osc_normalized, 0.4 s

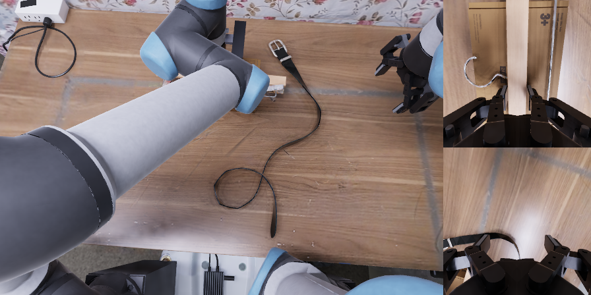R 466 -354 209, 0 0 -100, -96 -27 0, 85. L 582 34 88, 7 0 -100, -99 8 -7, 28. Camera 153 -4 748, 31 1 -95, 2 -100 0

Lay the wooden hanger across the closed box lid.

[0.000, 0.000, 0.000, 0.000, 0.000, 0.000, -0.99, -0.001, 0.002, 0.000, 0.003, 0.002, -0.018, -0.10]
